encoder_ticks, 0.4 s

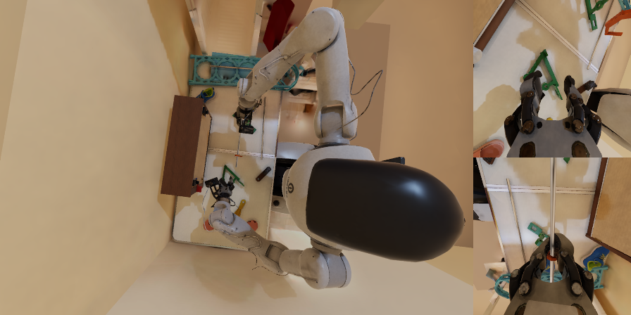R joints 60 -37 -90 -115 -39 -29 1, 324 -280 205, 7 41 -91, 100 2 9, 7. L joints 65 -69 -58 -86 33 -31 -68, 367 35 116, -1 -70 -72, -79 -44 43, 41. Camera 323 -55 1189, 1 -4 -100, -99 -12 0
2732,1625,1022,740,1603,1719,2062,7,2783,1258,1389,1066,2427,1700,1278,41

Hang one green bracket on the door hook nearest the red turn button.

2732,1625,1022,740,1603,1719,2062,0,2720,1259,1480,1078,2570,1672,1300,43
